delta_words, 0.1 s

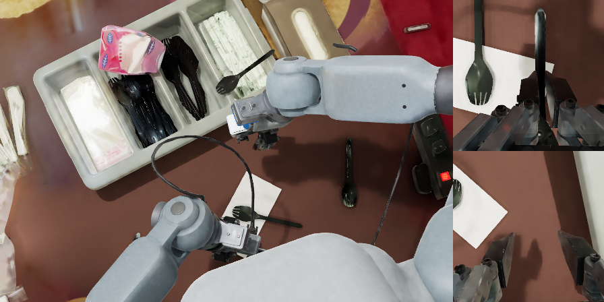R 55 1326 310, -20 98 -7, -29 1 96, 45. L 35 1384 81, 35 93 -8, -23 0 -97, 8. Camera 1449, 0 98 21, 100 0 0

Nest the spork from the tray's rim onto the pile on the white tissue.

R left 14 up 17 away 75 tipaway 3 ccw 10 tipright 5 open 5 L right 34 away 9 ccw 1 tipleft 1 close 8
